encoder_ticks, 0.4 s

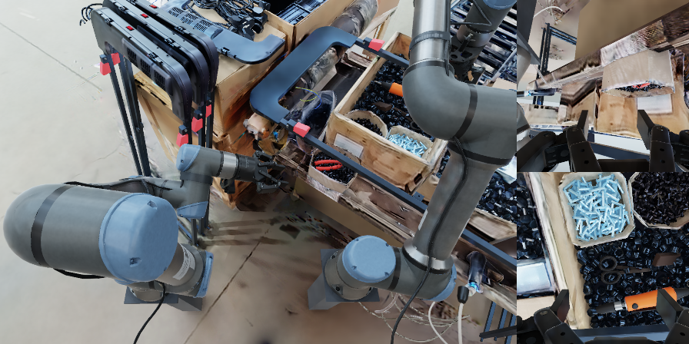R joints -104 -124 -46 82 -87 30, 483 -576 328, 1 -6 -100, 71 71 -4, 87. L joints -99 -85 -152 -10 31 -120, 263 -100 178, 7 -87 -48, 99 11 -6, 53. Camera -190 -27 1016, 49 0 -87, -1 -100 -1
864,637,1522,2978,1061,2393,87,923,1077,314,1930,2404,683,53

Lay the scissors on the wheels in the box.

867,642,1528,2969,1061,2396,87,923,1077,314,1930,2404,683,52
